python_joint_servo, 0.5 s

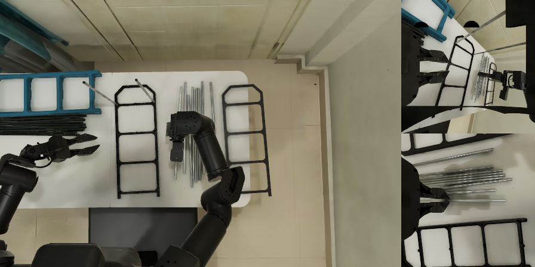R joints -45 -33 51 -61 60 -64 66, 444 -210 32, 2 2 -100, 7 100 3, 8. L joints -1 41 -16 -115 1 36 -57, 396 122 130, 23 -67 -71, -94 -33 0, 26. Camera 319 -307 1434, 9 0 -100, -1 -100 0
right.servo_j([-0.787, -0.572, 0.885, -1.058, 1.050, -1.112, 1.145])
right.gripper.move(0.008)
left.servo_j([-0.018, 0.709, -0.274, -2.000, 0.024, 0.630, -0.999])
left.gripper.move(0.026)

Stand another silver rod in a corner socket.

right.servo_j([-0.440, -0.948, 0.628, -1.702, 1.049, -0.914, 0.915])
right.gripper.move(0.000)
left.servo_j([-0.092, 0.734, -0.323, -1.910, 0.022, 0.518, -1.090])
left.gripper.move(0.027)
